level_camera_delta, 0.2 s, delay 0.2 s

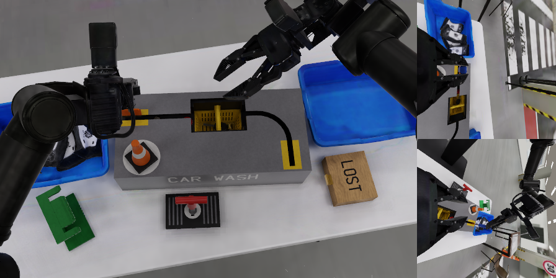R 33 801 428, -78 53 -34, -40 0 92, 42. L -185 834 449, -6 82 58, 100 3 6, 24. Camera 1118, 0 93 36, 100 0 0

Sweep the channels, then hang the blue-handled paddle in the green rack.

R500500500500500500501 L502508500499501499476
